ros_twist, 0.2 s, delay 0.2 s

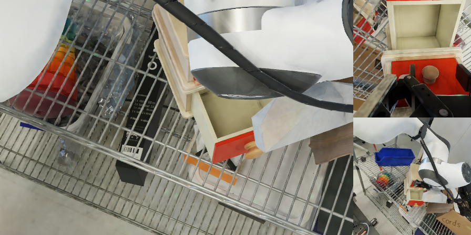R 676 -156 171, 17 35 -92, -74 66 11, 61. Camera 328 -244 888, 32 16 -93, 46 -89 0

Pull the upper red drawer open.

twist: {linear: {x: -0.001, y: -0.001, z: 0.002}, angular: {x: 0.03, y: 0.01, z: 0.02}}
gripper: {position: 0.020}
